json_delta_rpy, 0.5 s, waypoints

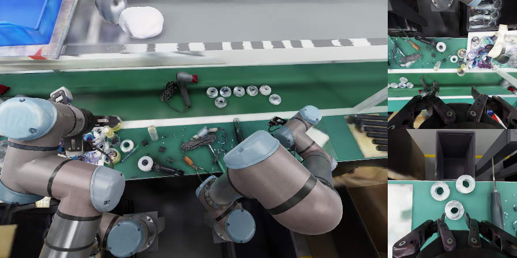R 363 -515 80, 0 0 -100, 0 100 0, 54. L 375 271 407, 44 3 -90, 0 100 3, 87. Camera 73 -3 968, 41 -8 -91, -9 -99 5

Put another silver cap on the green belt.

{"right": {"position": {"x": -0.5, "y": -0.1, "z": -34.3}}, "left": {"grip": 1.00}}
